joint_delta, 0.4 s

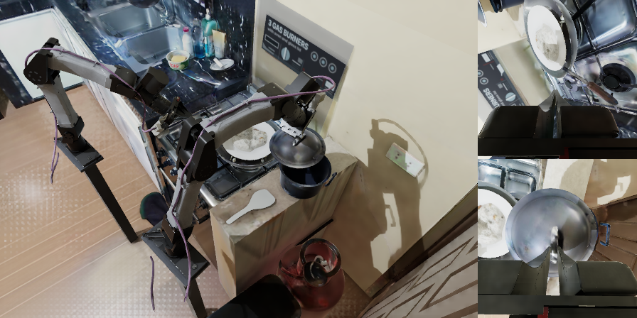R joints -11 112 114 -54 -5 -11, 477 -393 223, 62 -3 -78, 1 -100 5, 12. L joints -48 93 68 -17 4 93, 327 -22 172, 44 -60 -67, -40 54 -74, 0. Camera -155 -727 926, 47 44 -77, 69 -73 0

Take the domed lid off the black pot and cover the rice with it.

R581455472535522572488 L497498501500505512500
